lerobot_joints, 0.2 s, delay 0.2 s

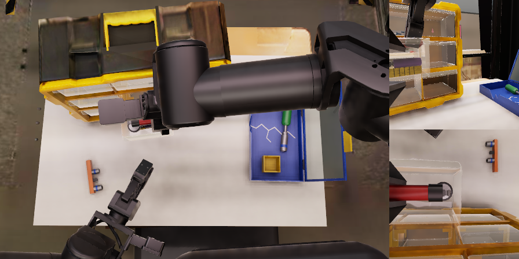R joints -75 -1 99 -90 -58 69 8, 336 131 199, 6 21 -98, 99 12 9, 20. L joints -21 59 -110 -112 -29 49 59, 223 165 159, 88 -46 -15, -13 7 -99, 38. Camera 164 49 975, 18 0 -98, -1 -100 0
{"right_j1.pos": -75.3, "right_j2.pos": -0.6, "right_j3.pos": 98.9, "right_j4.pos": -90.5, "right_j5.pos": -57.5, "right_j6.pos": 68.5, "right_j7.pos": 8.0, "right_grip.pos": 19, "left_j1.pos": -21.4, "left_j2.pos": 58.5, "left_j3.pos": -109.9, "left_j4.pos": -111.9, "left_j5.pos": -28.8, "left_j6.pos": 49.4, "left_j7.pos": 59.1, "left_grip.pos": 36}

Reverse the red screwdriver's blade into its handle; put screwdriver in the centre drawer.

{"right_j1.pos": -74.2, "right_j2.pos": -0.3, "right_j3.pos": 99.2, "right_j4.pos": -89.4, "right_j5.pos": -55.4, "right_j6.pos": 67.7, "right_j7.pos": 9.2, "right_grip.pos": 0, "left_j1.pos": -21.4, "left_j2.pos": 58.5, "left_j3.pos": -109.9, "left_j4.pos": -111.9, "left_j5.pos": -28.8, "left_j6.pos": 49.4, "left_j7.pos": 59.1, "left_grip.pos": 36}
